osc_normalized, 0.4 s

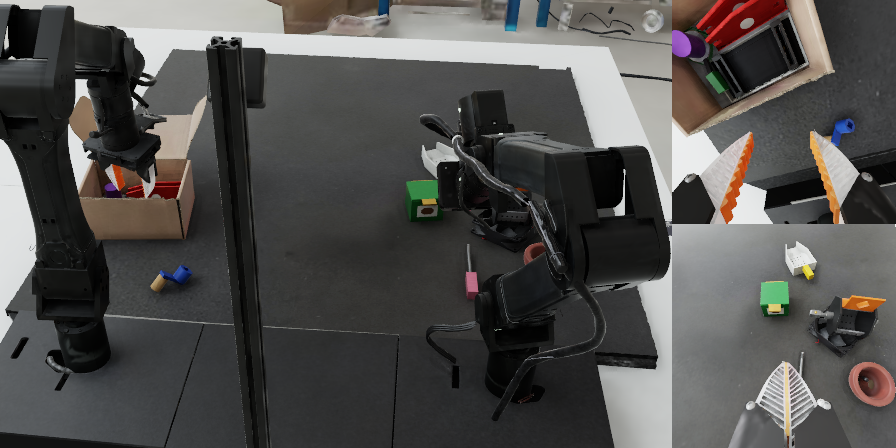R 271 -225 152, 70 10 -71, 14 -99 0, 0. L 289 290 129, 10 -2 -99, -33 -94 -1, 47. Camera -727 -118 813, 81 7 -59, 8 -100 0

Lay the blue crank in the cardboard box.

[0.000, 0.000, 0.000, 0.000, 0.000, 0.000, 1.00, -0.266, -0.346, -0.228, 0.044, -0.034, -0.622, -0.06]
